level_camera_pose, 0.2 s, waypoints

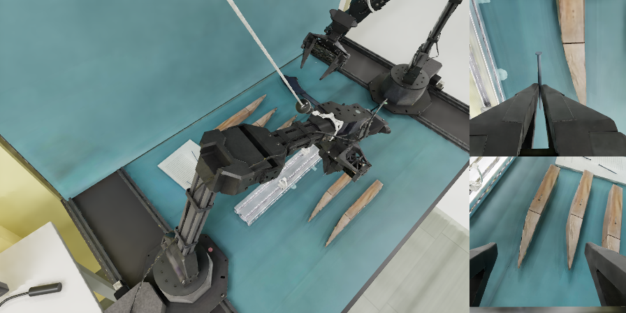R 246 642 762, -55 31 -78, -84 -21 51, 65. L 248 682 421, -2 100 -1, 60 0 -80, 1. Camera 792, 0 83 56, 100 0 0
R561660441445531422416479551065 L562671355498600499560500420001

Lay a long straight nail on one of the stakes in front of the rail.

R562660441445531422416480551066 L570675354498600499567501426000
